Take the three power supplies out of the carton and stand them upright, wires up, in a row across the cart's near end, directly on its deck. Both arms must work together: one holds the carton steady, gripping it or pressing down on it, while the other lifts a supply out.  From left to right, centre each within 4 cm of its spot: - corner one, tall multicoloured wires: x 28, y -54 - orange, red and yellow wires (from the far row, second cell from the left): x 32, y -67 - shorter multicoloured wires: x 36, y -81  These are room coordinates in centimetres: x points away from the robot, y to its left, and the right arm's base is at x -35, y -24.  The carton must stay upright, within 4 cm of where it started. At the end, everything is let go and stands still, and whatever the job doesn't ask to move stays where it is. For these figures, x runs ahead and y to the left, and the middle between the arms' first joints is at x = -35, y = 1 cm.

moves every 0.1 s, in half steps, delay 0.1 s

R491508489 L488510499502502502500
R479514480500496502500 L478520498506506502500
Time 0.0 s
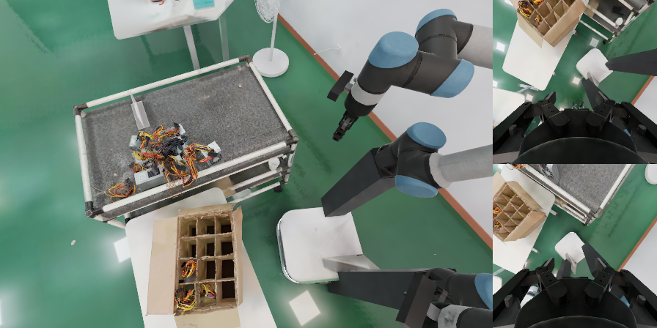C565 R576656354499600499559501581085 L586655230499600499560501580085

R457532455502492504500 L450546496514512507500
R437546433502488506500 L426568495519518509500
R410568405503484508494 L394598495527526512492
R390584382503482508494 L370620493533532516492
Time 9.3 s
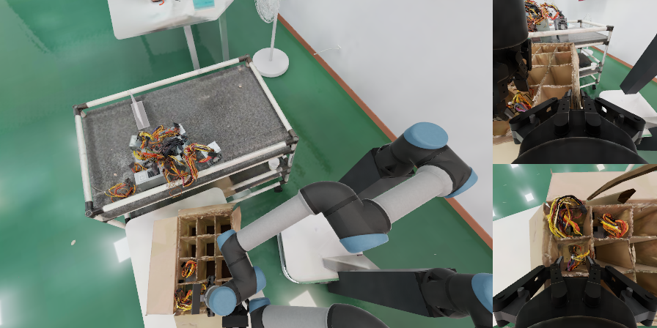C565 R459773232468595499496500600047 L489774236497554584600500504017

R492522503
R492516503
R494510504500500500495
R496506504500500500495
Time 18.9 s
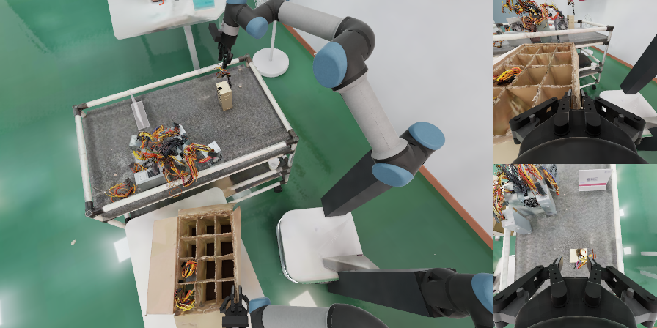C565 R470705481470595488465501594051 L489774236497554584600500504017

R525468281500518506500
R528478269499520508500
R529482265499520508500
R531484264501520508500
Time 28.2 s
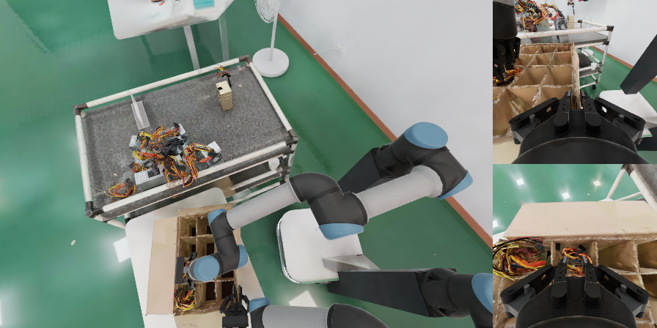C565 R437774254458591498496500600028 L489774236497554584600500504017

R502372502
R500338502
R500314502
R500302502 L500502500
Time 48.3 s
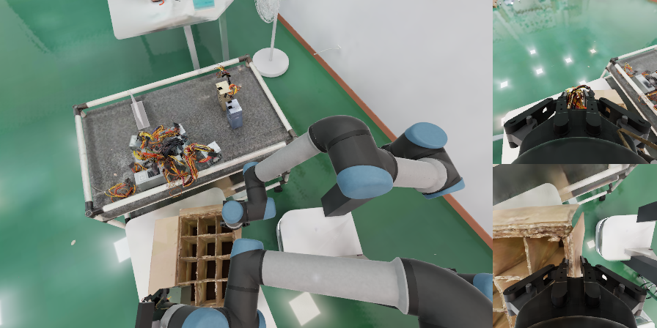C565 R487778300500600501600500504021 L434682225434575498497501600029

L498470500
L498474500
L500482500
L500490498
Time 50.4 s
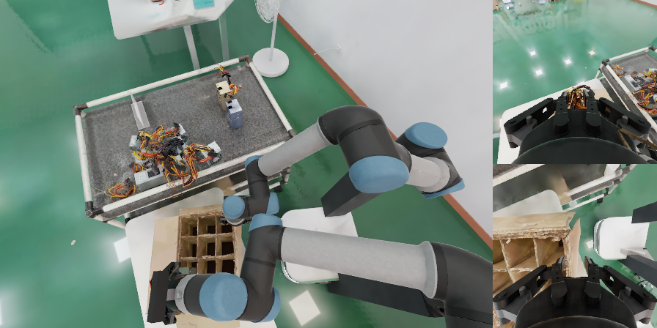C565 R490765303500600501600500504042 L442674241433574498497500600029

R611424654 L563494627500514498490
R622434669 L574496650500522500490
R630438676 L586500674500532500490
R632442680 L597504693500538500490
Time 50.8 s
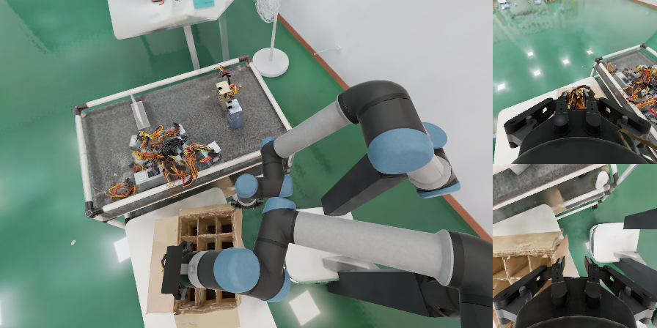C565 R502756320501600501600499504042 L449672255433574501501500600029

R634442682 L602506704500544500490
R636444682 L606508710500548498490
R636444682 L607508714500550498490
R634444682 L609508714500550498490
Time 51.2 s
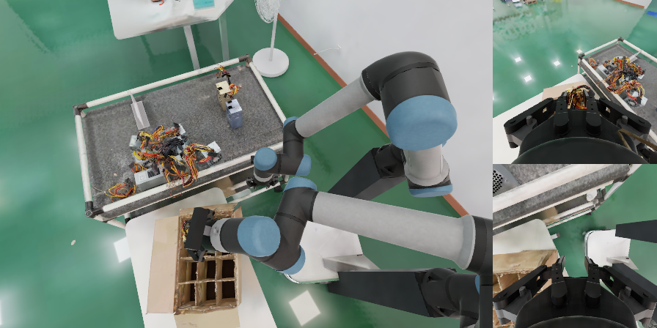C565 R519749342501600501600499504042 L460672279434574512518500598029

R629444686 L609508716500552500490
R627444687500496502500 L611508716500552500490
R621446693500494502500 L611508716500552500490
R614446697500490502500 L611508714498552500490
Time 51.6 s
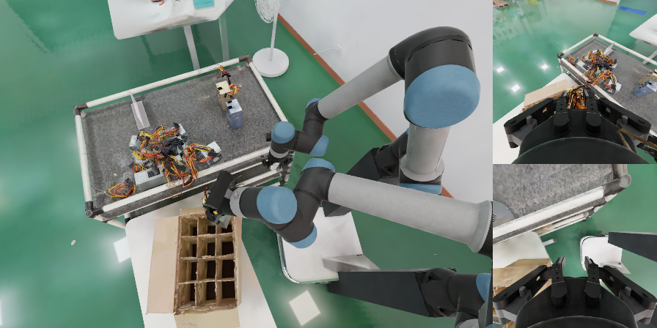C565 R534743364501600501600499504042 L472672304438574526539500592029

R608446700500488502500 L609508716498552500490
R602446702502484502500 L609508716498552500490
R594446705502482502500 L605510718500550498490
R590446709500480500500 L599510719500548498490
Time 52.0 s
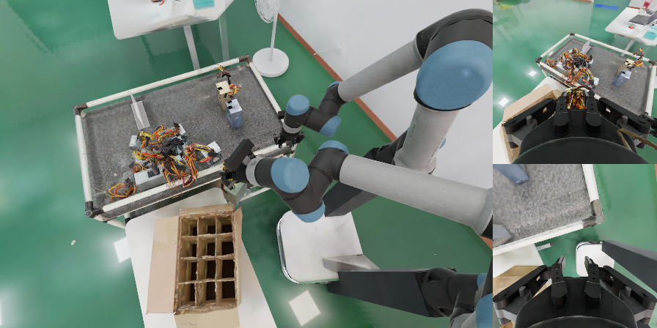C565 R547737388500600501600500509042 L485672330445574539557500582029

R581446712500476500500 L589516723500546498490
R577446716500474500500 L580518726498544498490
R569448713500472500500 L564524731498540498490
R565448711502472502500 L552526734498536500490
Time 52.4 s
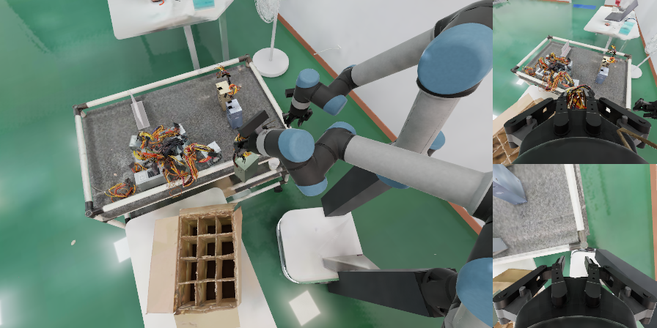C565 R557731413500600500598500519042 L495672357453574549572500569029

R557454688502476502500 L528532735498530500490
R550458666502478502500 L510536735498524500490
R539466631502484500500 L482542727498518498490
R531472602500486500500 L460546720498512498490
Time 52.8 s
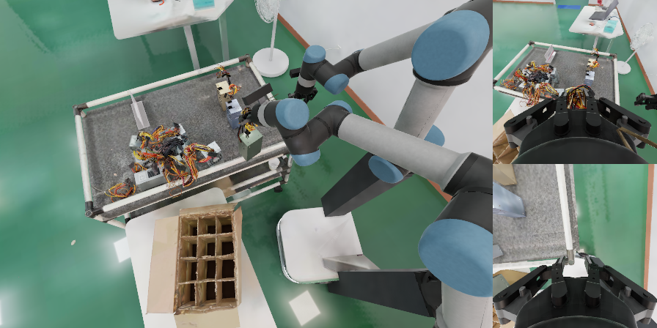C565 R564726436500600501596500529042 L499673384459574554580500559029

R523480576500490500500 L447562709498506498490
R516486555500492500500 L440578696
R511490539 L449610661
R508492529 L459638629
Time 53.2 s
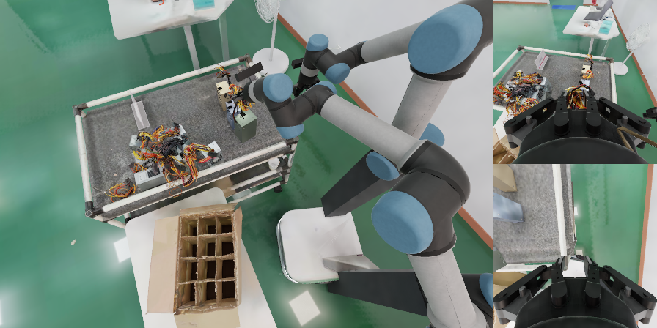C565 R567723446500600501594500534042 L493678410462574556582500557029

R505494518 L474660584
R503496512 L486674553
R501498508 L496670528
R502498506 L501664516
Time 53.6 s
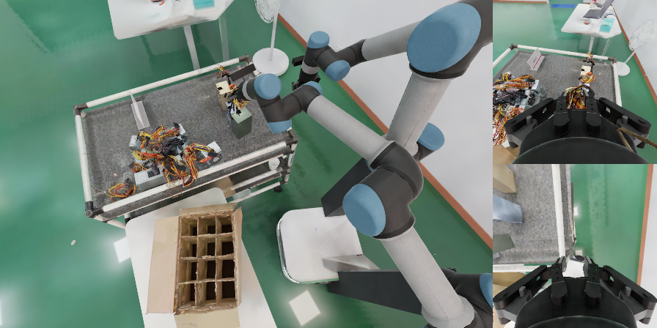C565 R568723448500600501594500535042 L488693422462574555582500557029

R500498504 L501640508
L504618504
L504594502
L506576500
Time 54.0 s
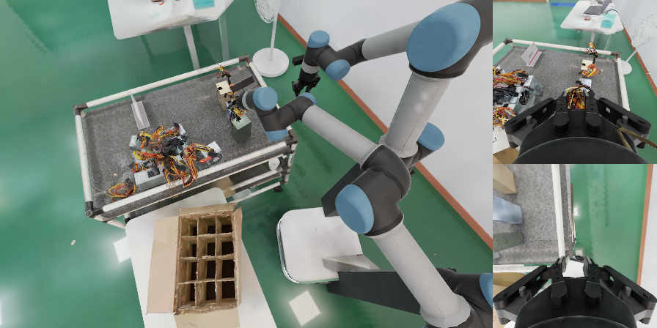C565 R568723449500600501594500535042 L488708423462574556582500557029

L506560500
L506550500
L506540500
L506534500
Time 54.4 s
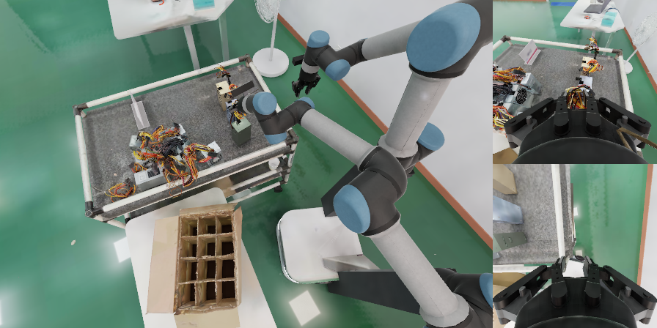C565 R568723449500600501594500535042 L488713423462574556582500557029

L506530500
L506528500
L504524500
L504518500
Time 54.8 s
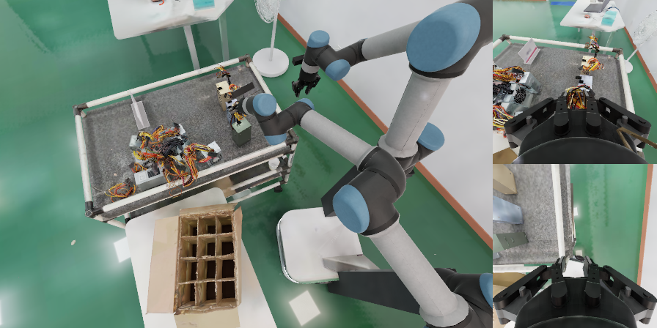C565 R568723449500600501594500535042 L488715423462574556582500557029

L504518498
L504518498
L504518498
L504516498498502498534
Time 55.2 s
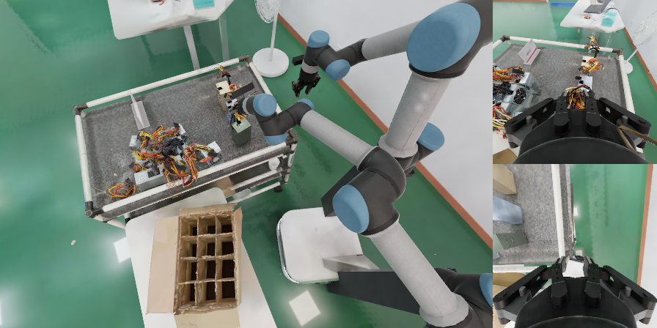C565 R568723449500600501594500535042 L488715424461573556582500557029

L504516498498502498534
L504516498498502498534
L504516498498500498534
L507502492498500498528
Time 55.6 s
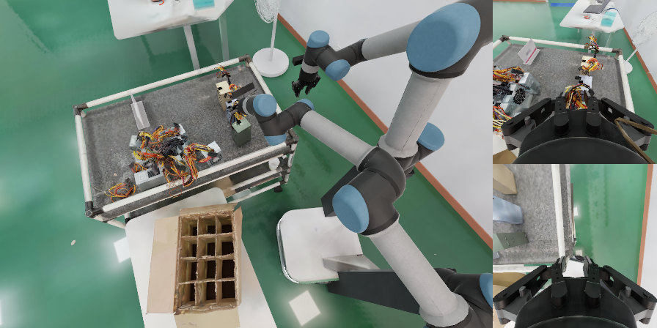C565 R568723449500600501594500535042 L488715424462573556583500556043

L507484488498500498513
L514448479
L518412471
L525374462
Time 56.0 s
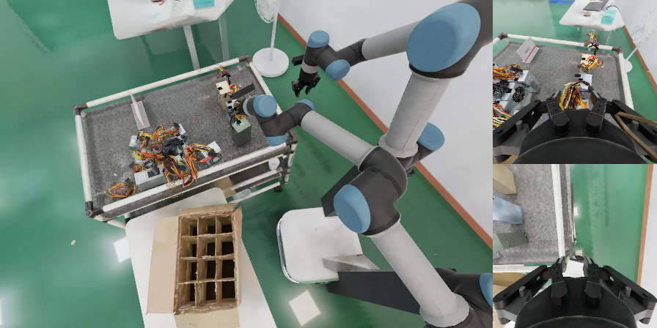C565 R568723449500600501594500535042 L489715422463574555583500556063

L529348454
L532332448
L534324444
L530338448
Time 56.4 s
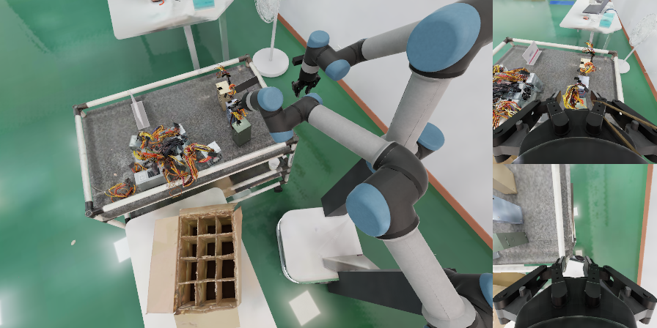C565 R568723449500600501594500535042 L493700418463575555583500556063

L527352452
L521380459
L516402467
L512426475
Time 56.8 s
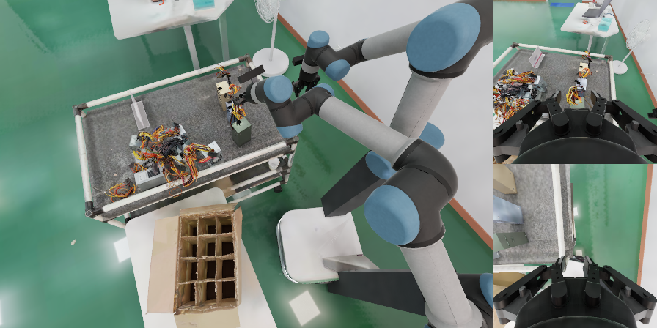C565 R568723449500600501594500535042 L496684413463574555583500556063

L507442480
L505456484
L503464488
L501472490
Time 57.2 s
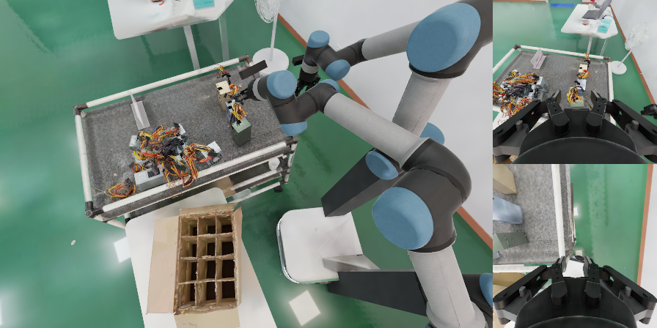C565 R568723449500600501594500535042 L498678411463574555583500556063

L501478492
L500482494
L498484494
L498484496
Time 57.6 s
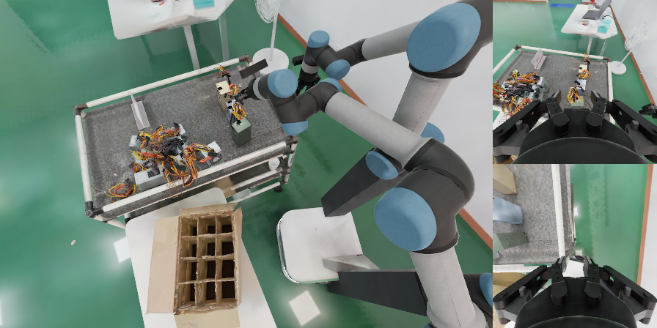C565 R568723449500600501594500535042 L498676410463574555583500556063

L498486496
L498486496
L498486496
L498484496
L498486496
L498486496
L498488496
L498490496
L498490498
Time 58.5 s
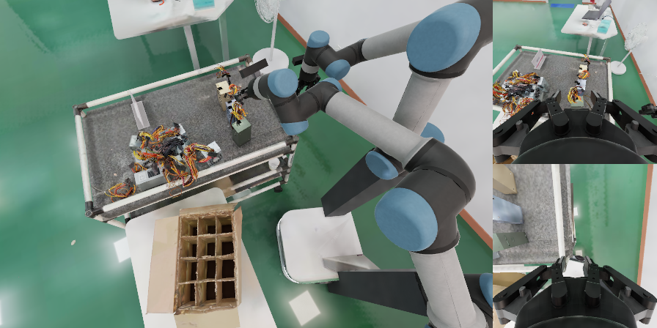C565 R568723449500600501594500535042 L498676410463574555583500556063

L498492498
L498494498
L500494498
L500494500
L500496500
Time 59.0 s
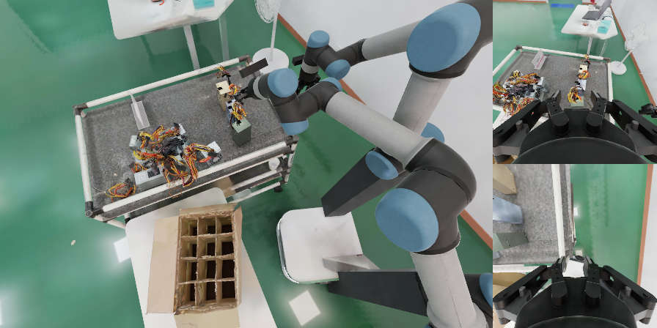C565 R568723449500600501594500535042 L498675410463574555583500556063

hold
hold
hold
hold
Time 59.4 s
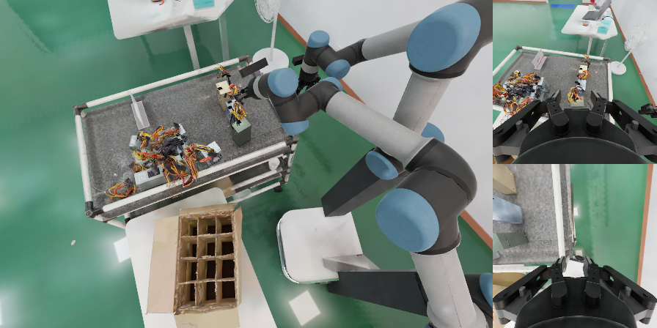C565 R568723449500600501594500535042 L498675409463574555583500556063

hold
hold
hold
hold
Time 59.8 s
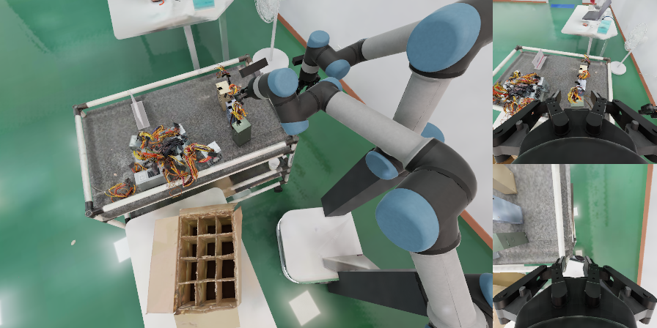C565 R568723449500600501594500535042 L498675409463574555583500556063

hold
hold
hold
hold
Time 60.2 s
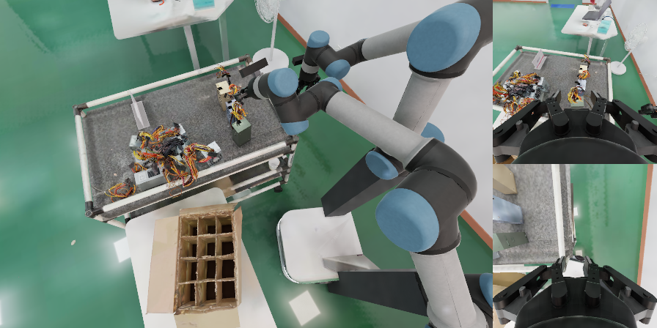C565 R568723449500600501594500535042 L498675409463574555583500556063

done
